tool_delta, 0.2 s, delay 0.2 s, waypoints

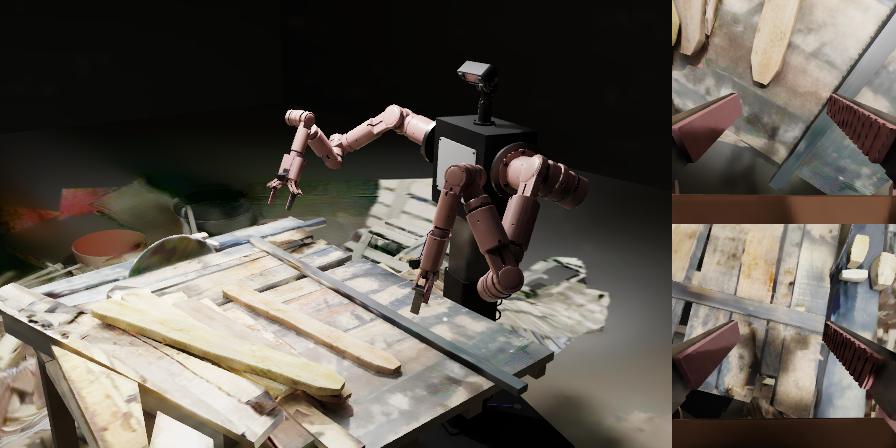R -202 692 2062, -31 88 -37, -78 -2 63, 81. L 198 697 1322, -23 97 -9, 37 17 91, 81. Camera 838, 0 34 94, 100 0 0

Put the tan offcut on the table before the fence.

R570565553495521520500 L500500500500500500500
